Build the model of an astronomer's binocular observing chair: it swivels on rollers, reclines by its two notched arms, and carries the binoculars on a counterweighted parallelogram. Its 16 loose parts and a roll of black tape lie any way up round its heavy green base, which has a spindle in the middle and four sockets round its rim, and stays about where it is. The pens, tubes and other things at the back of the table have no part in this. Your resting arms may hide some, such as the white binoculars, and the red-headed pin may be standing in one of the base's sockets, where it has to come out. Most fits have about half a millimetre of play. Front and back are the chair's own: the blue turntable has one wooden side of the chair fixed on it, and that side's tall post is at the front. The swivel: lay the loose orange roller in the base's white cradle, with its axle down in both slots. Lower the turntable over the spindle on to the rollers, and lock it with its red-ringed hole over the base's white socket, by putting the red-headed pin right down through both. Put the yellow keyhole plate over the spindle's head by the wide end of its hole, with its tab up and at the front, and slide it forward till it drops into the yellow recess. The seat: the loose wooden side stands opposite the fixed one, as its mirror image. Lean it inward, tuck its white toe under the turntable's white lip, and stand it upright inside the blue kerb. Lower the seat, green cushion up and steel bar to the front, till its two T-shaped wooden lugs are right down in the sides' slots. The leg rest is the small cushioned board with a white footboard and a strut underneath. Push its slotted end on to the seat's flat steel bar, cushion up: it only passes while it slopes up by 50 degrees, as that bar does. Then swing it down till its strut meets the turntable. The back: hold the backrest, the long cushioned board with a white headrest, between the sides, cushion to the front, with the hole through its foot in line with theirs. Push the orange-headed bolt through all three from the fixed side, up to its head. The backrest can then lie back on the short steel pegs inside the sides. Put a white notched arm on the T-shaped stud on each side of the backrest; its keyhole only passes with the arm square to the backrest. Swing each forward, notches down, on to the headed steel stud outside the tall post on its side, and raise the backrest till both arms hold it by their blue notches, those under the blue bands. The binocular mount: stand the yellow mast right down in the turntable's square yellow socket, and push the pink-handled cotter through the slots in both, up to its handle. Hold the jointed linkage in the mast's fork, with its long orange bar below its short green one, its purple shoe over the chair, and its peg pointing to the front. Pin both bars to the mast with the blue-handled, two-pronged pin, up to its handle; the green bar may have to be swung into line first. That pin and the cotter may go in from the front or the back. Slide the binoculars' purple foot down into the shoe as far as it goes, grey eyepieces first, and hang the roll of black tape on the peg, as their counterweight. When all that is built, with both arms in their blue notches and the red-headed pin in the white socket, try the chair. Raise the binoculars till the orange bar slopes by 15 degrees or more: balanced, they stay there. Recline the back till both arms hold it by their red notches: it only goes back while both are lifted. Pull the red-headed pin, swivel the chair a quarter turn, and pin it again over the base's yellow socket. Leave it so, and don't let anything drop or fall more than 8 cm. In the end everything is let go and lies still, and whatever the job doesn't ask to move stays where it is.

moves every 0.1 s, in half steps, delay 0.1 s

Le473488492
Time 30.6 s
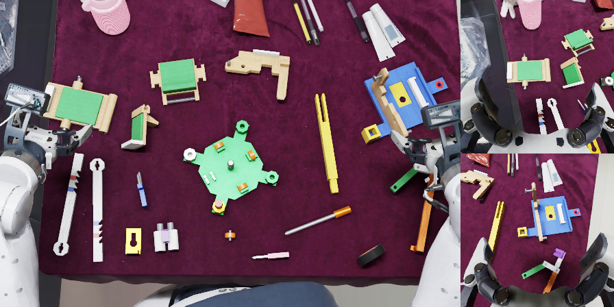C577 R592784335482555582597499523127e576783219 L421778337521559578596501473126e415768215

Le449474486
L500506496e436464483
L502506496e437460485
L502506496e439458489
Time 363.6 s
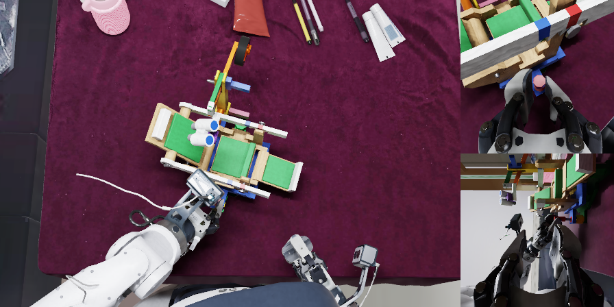C577 R529795281451499587501600502033e625750226 L495811302555560558572501431015e397757221

L504500498
L504500498504500500490
L504502498
L500506498
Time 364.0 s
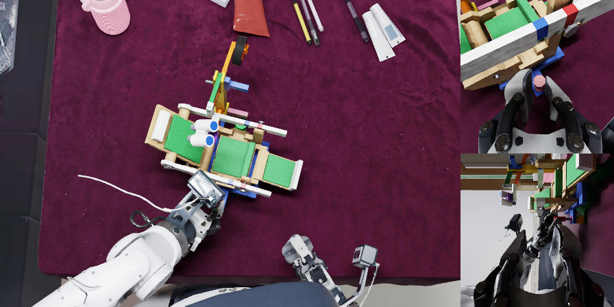C577 R529795281451499587501600502033e625750226 L496811302556559559572501431015e398757221

L498508500
L498510500
L498512500
L498512500
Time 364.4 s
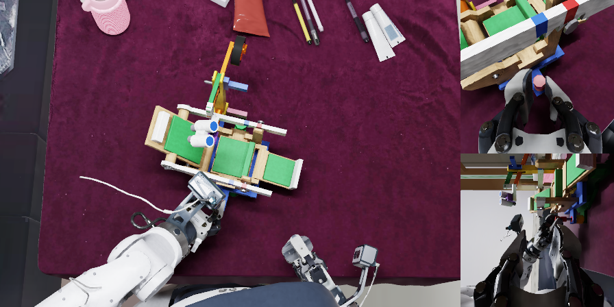C577 R529795281451499587501600502033e625750226 L496812302556558559572501431015e398758220

L498514500
L498516500
L498514500
L498512500
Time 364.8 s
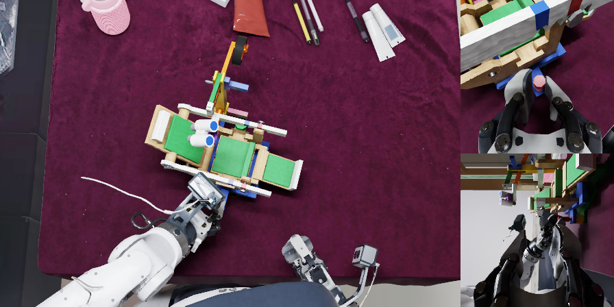C577 R529795281451499587501600502033e625750226 L495814302556558559572502431015e399758220

L500514500
L500512500
L498506500
hold
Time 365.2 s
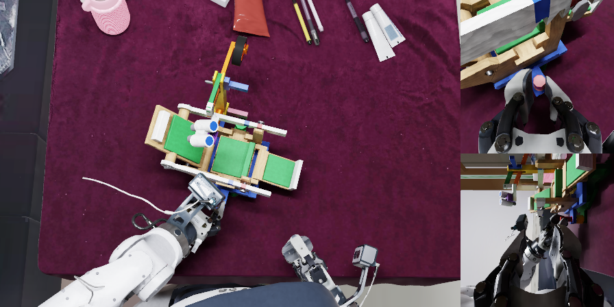C577 R529795281451499587501600502033e625750226 L495816302556558559572502431015e399758220

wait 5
L498502500500500500517
L498502500500500500517
L498502500498500500514
hold
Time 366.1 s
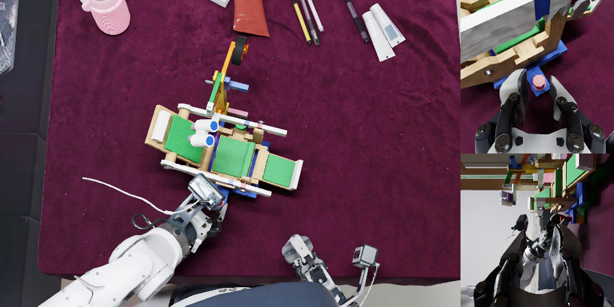C577 R529795281451499587501600502033e625750226 L495816302556558559572501431029e399758220

hold
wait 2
L491490493
L482480481
L471470466
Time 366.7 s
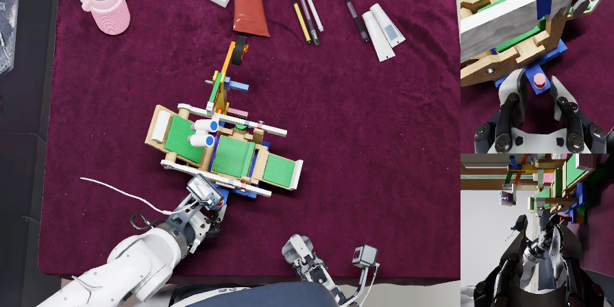C577 R529795281451499587501600502033e625750226 L494815301556559559572501431030e397757219

L465464459
L460458455
L460456453
L466462457
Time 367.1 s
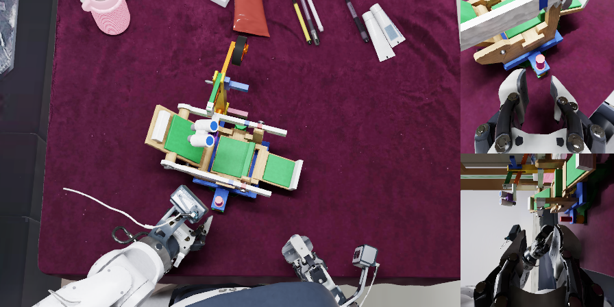C577 R529795281451499587501600502033e625750226 L487808294556558559572501431030e389748215

L471468462
L484482477e476464502
L495494490e489484507
L502500496
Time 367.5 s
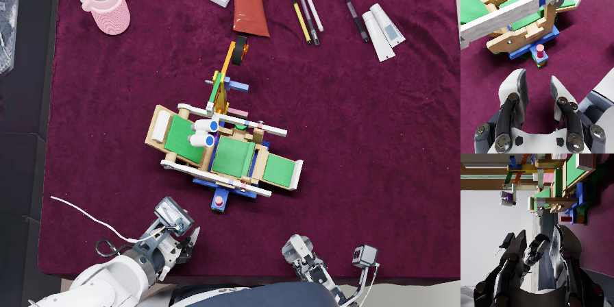C577 R529795281451499587501600502033e625750226 L482803288556559559572501431030e383739213

hold
hold
hold
hold
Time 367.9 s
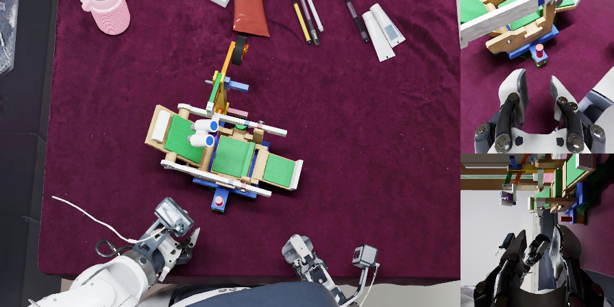C577 R529795281451499587501600502033e625750226 L482803288556559559572501431030e383739214

hold
hold
hold
hold
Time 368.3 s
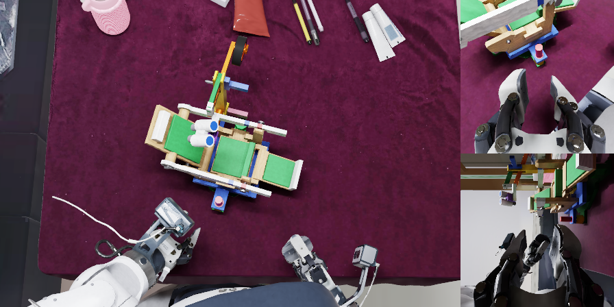C577 R529795281451499587501600502033e625750226 L482803288556559559572501431030e383739214

hold
hold
hold
hold
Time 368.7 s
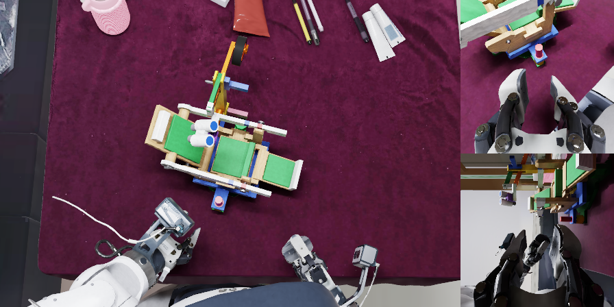C577 R529795281451499587501600502033e625750226 L482803288556559559572501431030e383739214

done
